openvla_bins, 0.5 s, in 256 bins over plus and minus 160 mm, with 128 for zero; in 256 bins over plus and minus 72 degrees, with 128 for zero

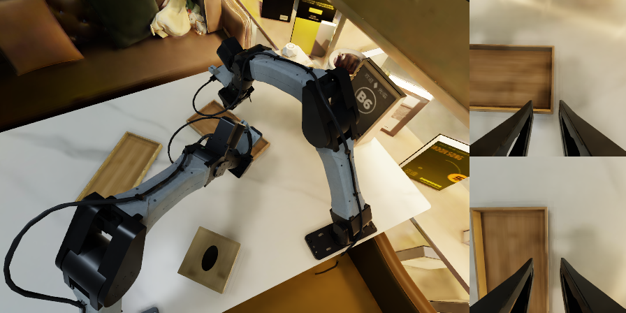R -16 -182 828, -25 23 94, 70 -63 34, 37. L 25 2 734, 39 -2 92, 75 59 -30, 37. Camera 710, 0 -48 -88

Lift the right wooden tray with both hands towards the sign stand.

128 128 128 128 128 128 94 129 128 128 128 129 128 94
